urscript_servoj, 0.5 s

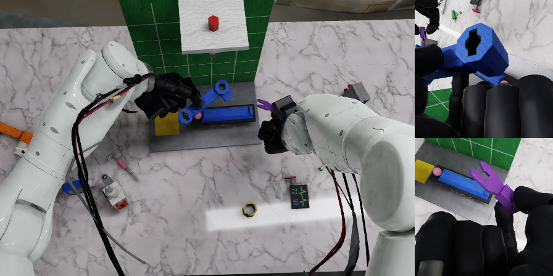R joints 33 -82 -83 -96 -120 9 -19, 515 -198 182, 90 -10 -41, 35 -40 85, 10, tips -8 -149 192, 1 -155 182, -30 -137 94, -13 -136 82, 2 -128 80. L joints 33 -69 -38 -67 -6 56 -54, 513 -14 236, -34 -93 -15, 25 6 -97, 19, tips -29 152 184, -20 169 179, -29 139 85, -18 136 76, 1 130 70. Camera 165 -24 1124, 29 0 -96, -2 -100 0
servoj([0.5754, -1.4238, -1.4547, -1.6755, -2.0873, 0.1521, -0.3309]) # right
rq_move(228) # right
set_thumb([-0.008, -0.149, 0.192]) # right
set_index([0.001, -0.155, 0.182]) # right
set_middle([-0.030, -0.137, 0.094]) # right
set_ring([-0.013, -0.136, 0.082]) # right
set_little([0.002, -0.128, 0.080]) # right
servoj([0.5762, -1.2120, -0.6623, -1.1676, -0.1116, 0.9728, -0.9424]) # left
rq_move(203) # left
set_thumb([-0.029, 0.152, 0.184]) # left
set_index([-0.020, 0.169, 0.179]) # left
set_middle([-0.029, 0.139, 0.085]) # left
set_ring([-0.018, 0.136, 0.076]) # left
set_little([0.001, 0.130, 0.070]) # left

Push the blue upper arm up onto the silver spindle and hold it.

servoj([0.6488, -1.5151, -1.4597, -1.6587, -2.2005, 0.1106, -0.2732]) # right
rq_move(255) # right
set_thumb([-0.008, -0.148, 0.192]) # right
servoj([0.4119, -1.2812, -0.6101, -0.8691, -0.1588, 1.0065, -1.1512]) # left
rq_move(255) # left
